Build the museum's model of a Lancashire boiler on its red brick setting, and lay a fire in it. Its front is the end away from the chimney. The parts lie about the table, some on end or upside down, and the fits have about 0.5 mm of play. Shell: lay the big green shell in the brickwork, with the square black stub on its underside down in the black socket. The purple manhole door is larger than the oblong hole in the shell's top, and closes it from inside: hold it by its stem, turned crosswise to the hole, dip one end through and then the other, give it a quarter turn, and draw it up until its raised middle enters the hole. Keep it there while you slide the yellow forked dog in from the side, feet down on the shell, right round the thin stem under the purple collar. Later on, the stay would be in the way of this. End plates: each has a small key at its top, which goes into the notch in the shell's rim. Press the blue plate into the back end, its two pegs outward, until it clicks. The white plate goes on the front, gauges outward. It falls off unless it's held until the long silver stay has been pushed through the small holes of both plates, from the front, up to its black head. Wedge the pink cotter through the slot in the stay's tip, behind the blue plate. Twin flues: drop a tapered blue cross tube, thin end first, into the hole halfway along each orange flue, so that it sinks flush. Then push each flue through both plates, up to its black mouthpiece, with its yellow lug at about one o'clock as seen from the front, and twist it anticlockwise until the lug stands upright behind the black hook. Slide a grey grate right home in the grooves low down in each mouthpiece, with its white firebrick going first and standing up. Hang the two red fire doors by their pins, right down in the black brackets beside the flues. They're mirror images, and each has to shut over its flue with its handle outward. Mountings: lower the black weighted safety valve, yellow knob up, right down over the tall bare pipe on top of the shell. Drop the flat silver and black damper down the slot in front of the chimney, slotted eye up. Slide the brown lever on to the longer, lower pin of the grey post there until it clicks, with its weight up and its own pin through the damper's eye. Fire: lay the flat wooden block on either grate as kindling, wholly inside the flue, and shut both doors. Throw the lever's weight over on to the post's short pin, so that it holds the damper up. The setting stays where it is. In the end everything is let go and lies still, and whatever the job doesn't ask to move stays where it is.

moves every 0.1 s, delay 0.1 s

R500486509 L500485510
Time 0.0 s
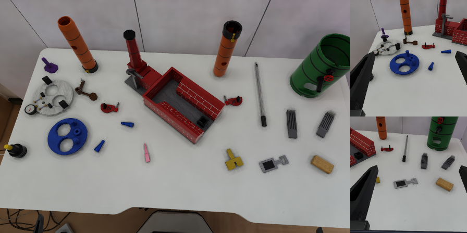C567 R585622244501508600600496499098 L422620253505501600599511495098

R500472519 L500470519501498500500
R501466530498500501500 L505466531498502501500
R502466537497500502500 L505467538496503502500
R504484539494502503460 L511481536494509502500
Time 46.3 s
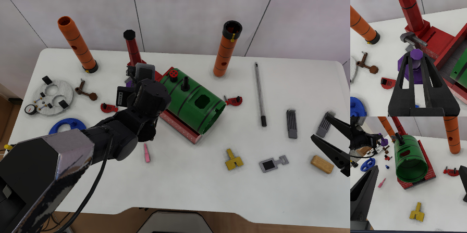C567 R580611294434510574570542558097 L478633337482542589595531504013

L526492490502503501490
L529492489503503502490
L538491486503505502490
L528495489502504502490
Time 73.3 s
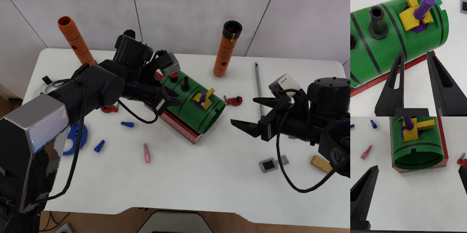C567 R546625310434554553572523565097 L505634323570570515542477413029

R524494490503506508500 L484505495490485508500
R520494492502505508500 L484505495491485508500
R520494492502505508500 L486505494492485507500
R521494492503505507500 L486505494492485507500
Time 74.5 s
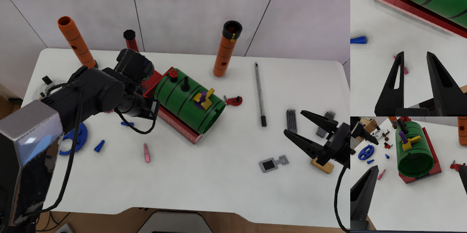C567 R570615298430520569570540560097 L484644317525594522594481472029

R521494491503504504500 L484509494497484509500
R521493492504504504500 L484510494498484510500
R521494492503505504500 L483512492497484510500
R513497495501503503500 L483512492498484510500
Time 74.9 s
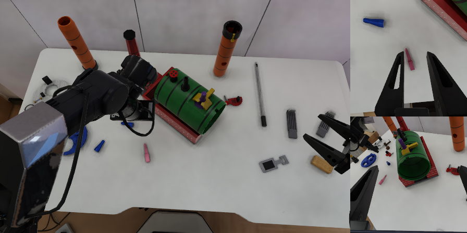C567 R577612294432512572570541559097 L477647316507597524600494497029

R506500498 L482511493499484510500
R502501500 L483510492501484510500
R502501500 L482510493502484510500
L482511492502485511500
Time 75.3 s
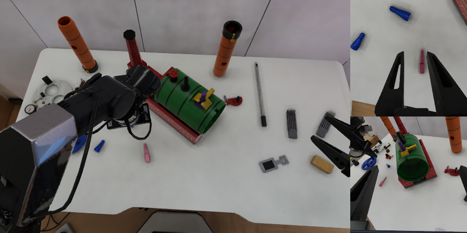C567 R579611293433510573570541559097 L471650314490596524598506519029

L481511492503485511500
L482512492504486511500
L482511492505486511500
L481512492506486511500
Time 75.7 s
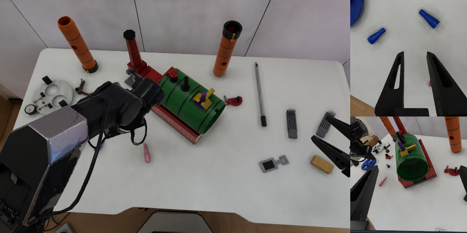C567 R580611293433510573570542558097 L462654311467591526588519544029

L481512492507487511500
L480512492509488511500
L481512492510488510500
L480512491510489510500
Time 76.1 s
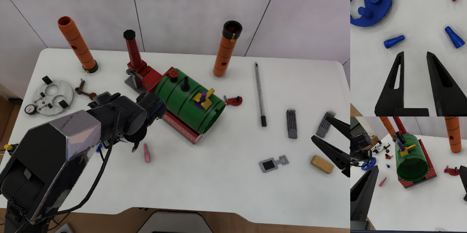C567 R580611293433510573570542558097 L455657309450582528575524561029

L480512492510490511500
L479512492511490511500
L479513492513491510500
L479513492514492510500
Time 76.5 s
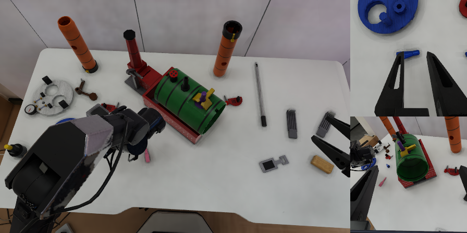C567 R580611293433510573570542558097 L445661307433566533559520578029

L478513491513493510500
L478513492513494509500
L479512493512495508500
L484509494509497506500
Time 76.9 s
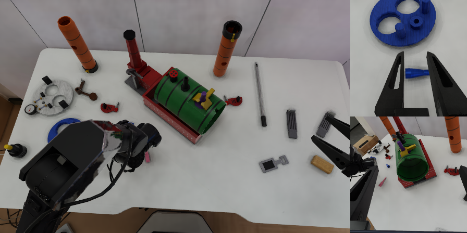C567 R580611293433510573570542558097 L437665304422549539549509587029

L486508497505498503500
L487506500504498502500
L487505501503498502500
L489505500503498502500
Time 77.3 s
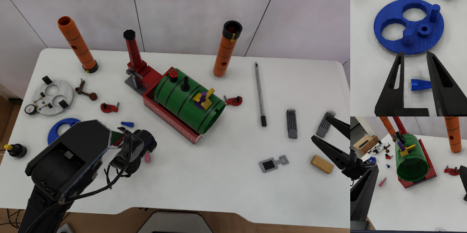C567 R580611293433510573570542558097 L432668304419542541547503588029

L490504500503498501500
L491504500502499501500
L491504500502499501500
L491503500502499501500
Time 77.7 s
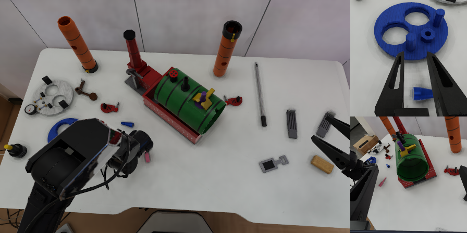C567 R580611293433510573570542558097 L429669304418539542546500589029

L494502500
L496501499
L498501500
L498501500
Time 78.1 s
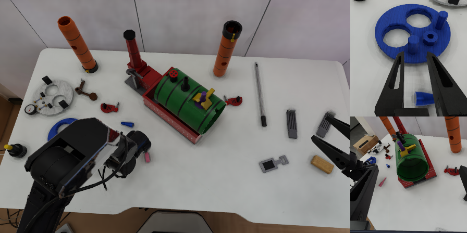C567 R580611293433510573570542558097 L428670304418538542545499589029

hold
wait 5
L493502503
L486505506
L481506506500498500500
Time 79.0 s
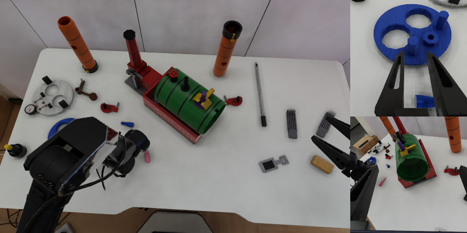C567 R580611293433510573570542558097 L427670305418538542546500589029

L482506506
L486505506
L489504504
L494502502
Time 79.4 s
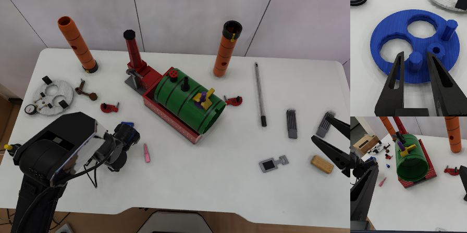C567 R580611293433510573570542558097 L420673308417538541545500590029

L498501500
L500501500500500500471
L500501500500500500471
L500501500500500500485
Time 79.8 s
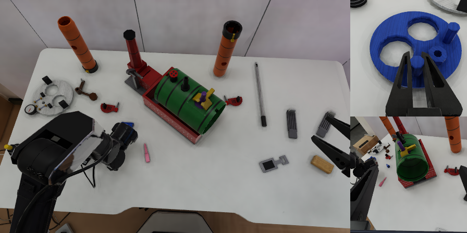C567 R580611293433510573570542558097 L419673308417538541544500590016

L500500499500500500487
L500500499500500500487
L500500500500500500487
L503488501499501497490
L507476503499501495490
L515470507498501488490
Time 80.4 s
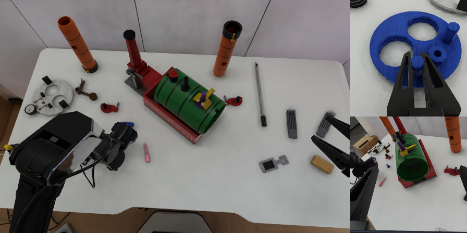C567 R580611293433510573570542558097 L419673308417539541545501589014

L521471512498502483490
L523472514499502481490
L523473513499502481490
L523475513499502481490
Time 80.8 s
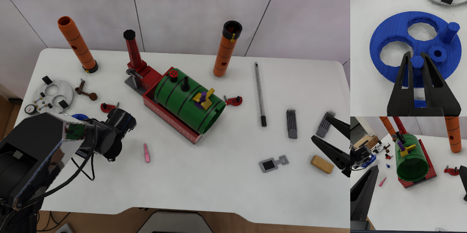C567 R580611293433510573570542558097 L426665310428558538546498589014

L522475513499502481490
L521476513499502481490
L521476513499502482490
L521476513500503482490
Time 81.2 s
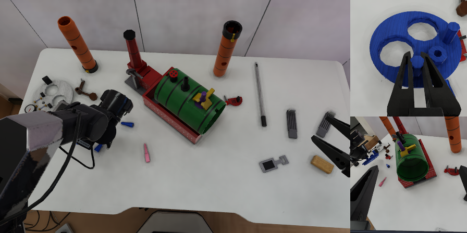C567 R580611293433510573570542558097 L437657314451580535547490588014

L521476514500503481490
L520476513500503481490
L520475514501504481490
L521476513502504482490
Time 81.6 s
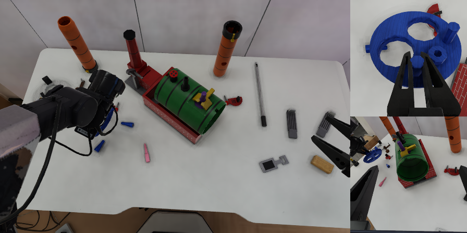C567 R580611293433510573570542558097 L446651317476591533548482586014

L521476513502504482490
L521478513502506482490
L521478515502506482490
L521479515503506482490
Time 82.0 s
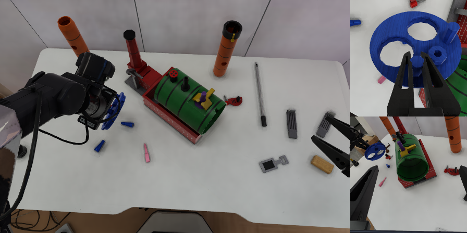C567 R580611293433510573570542558097 L454645321499594533548471583014

L521481516504507482490
L520483516504508483490
L520484518504508483490
L521487520505509484490
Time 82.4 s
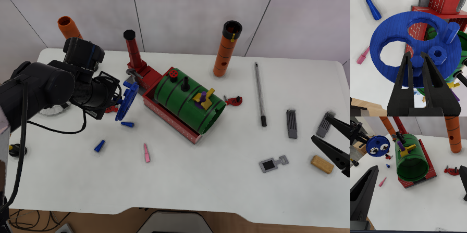C567 R580611293433510573570542558097 L463638325527591532547458577014

L521490522505509485490
L520500526505510487490
L518509530506510490490
L512511525505507493490
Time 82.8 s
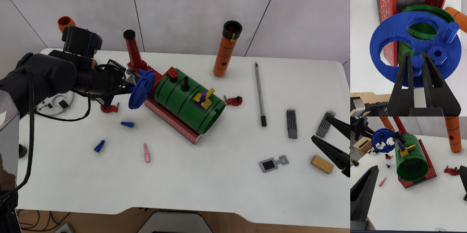C567 R580611293433510573570542558097 L473635332551580531547444568014

L514511524504506493490
L517509526505507492490
L516508525505507493490
L514510520503506495490
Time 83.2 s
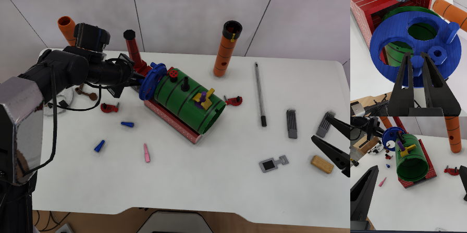C567 R580611293433510573570542558097 L479640342563573529547436560014

L513506517502505495490
L510501512502503496490
L507501509502502497490
L507503506502502497490
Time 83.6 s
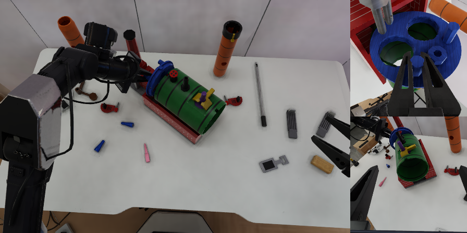C567 R580611293433510573570542558097 L484645348569568525547432556014

L505502504502502498490
L503503502
L502503501
L502503501
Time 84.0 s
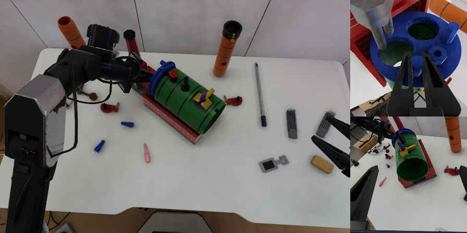C567 R580611293433510573570542558097 L485648349570567524546431555014

L502503500
L503503501
L502504501
L502501501
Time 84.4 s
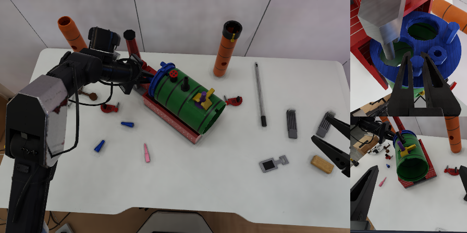C567 R580611293433510573570542558097 L486650350571566525546430555014

L502499500
L502497500
L502496500
L502495500
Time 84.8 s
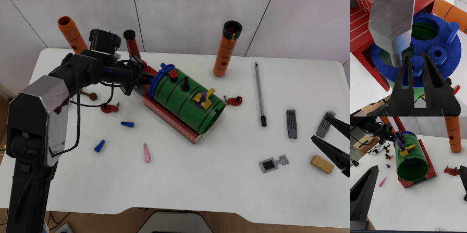C567 R580611293433510573570542558097 L485652350571567525546431555014

L502494501
L502494501
L502496500
L501497499
hold
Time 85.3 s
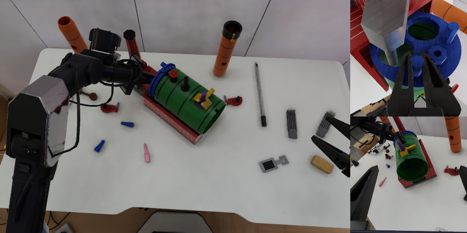C567 R580611293433510573570542558097 L486651350571566525546430555014

hold
hold
hold
L501503500
L501504500
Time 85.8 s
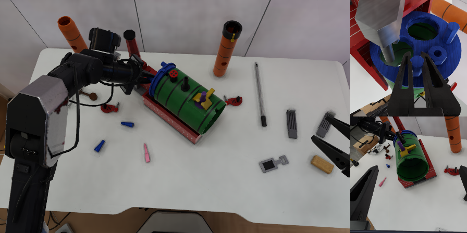C567 R580611293433510573570542558097 L486650350571566525546430554014

L501507499
L501508499
L502507498
L504504497
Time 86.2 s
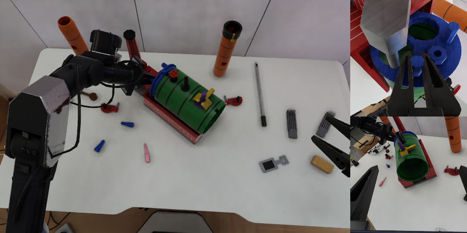C567 R580611293433510573570542558097 L486652350571566525546429554014

L505503495
L506500495
L504498496
L506499495
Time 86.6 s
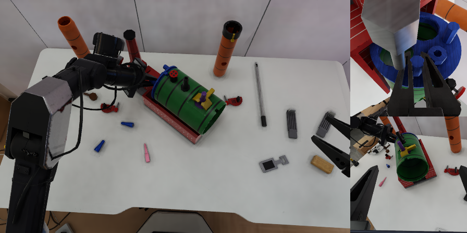C567 R580611293433510573570542558097 L487653349571566526546430554014

L508499493
L509499493
L508499493
L506500495
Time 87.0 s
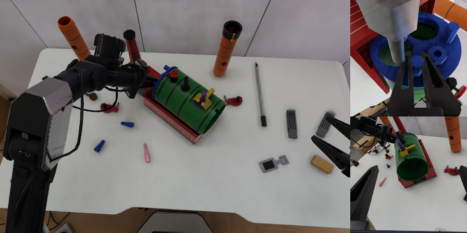C567 R580611293433510573570542558097 L488653348570566527546430554014

L505500496
L505500496
L505500496
L505500497
L505500497
L504500497
L504501497499503499490
L505501497499504499490
L504502498499504498490
